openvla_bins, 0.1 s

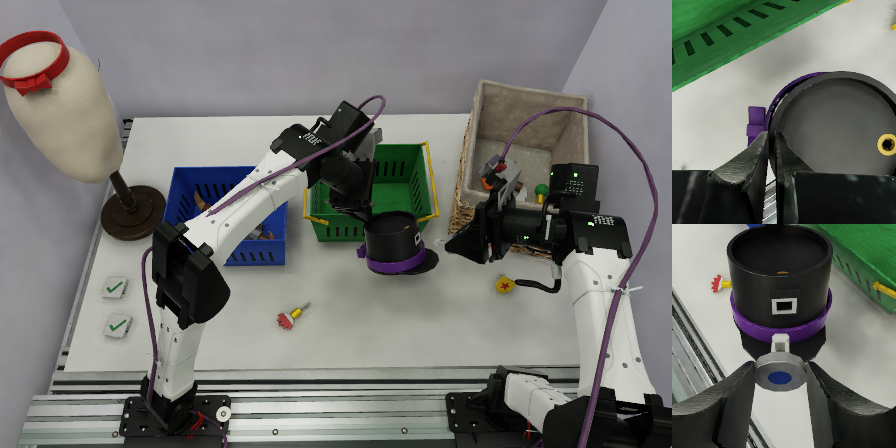R 207 25 799, -78 -11 61, 59 -45 67, 35. L 60 -18 892, 48 24 84, 85 9 -52, 5. Camera 941, 0 -53 -85

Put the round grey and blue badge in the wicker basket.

130 127 129 129 130 128 0 128 128 128 128 128 128 0
